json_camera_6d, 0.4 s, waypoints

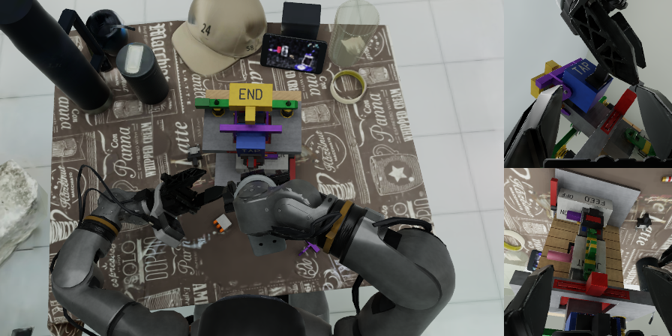R 7 23 641, 0 -18 98, -97 22 4, 70. L -66 23 642, 82 -31 -48, 57 48 66, 54. Camera 873, -2 -27 -96
{"right": {"position": [0.007, 0.023, 0.641], "rotation": [0.224, 0.959, 0.175, -0.975, 0.221, 0.037], "gripper": 0.070}, "left": {"position": [-0.066, 0.023, 0.642], "rotation": [-0.025, 0.819, -0.573, 0.574, 0.481, 0.663], "gripper": 0.054}}

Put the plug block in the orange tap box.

{"right": {"position": [0.013, 0.079, 0.739], "rotation": [0.641, 0.765, -0.059, -0.767, 0.637, -0.071], "gripper": 0.070}, "left": {"position": [-0.083, 0.071, 0.718], "rotation": [0.006, 0.989, -0.148, -0.006, 0.148, 0.989], "gripper": 0.055}}
